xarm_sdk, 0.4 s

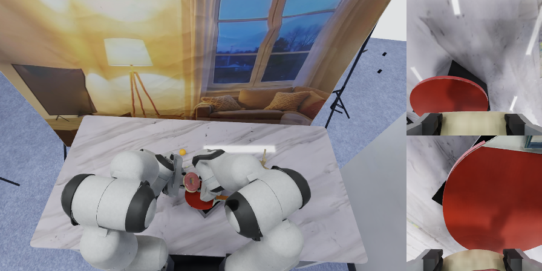R 354 1 125, 2 55 -83, -100 5 2, 55. L 357 87 149, 0 -62 -78, 100 -2 2, 56. Camera -106 -9 1217, 57 1 -82, 5 -100 2
right.set_servo_cartesian([353.9, 0.8, 125.2, 178.9, 33.7, -93.6])
right.set_gripper_position(602)
left.set_servo_cartesian([356.8, 86.7, 149.4, 178.4, 38.6, 87.8])
left.set_gripper_position(609)

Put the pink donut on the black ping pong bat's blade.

right.set_servo_cartesian([321.1, -18.5, 144.9, 179.3, 37.5, -89.3])
right.set_gripper_position(612)
left.set_servo_cartesian([323.8, 35.7, 144.0, 179.8, 38.2, 90.9])
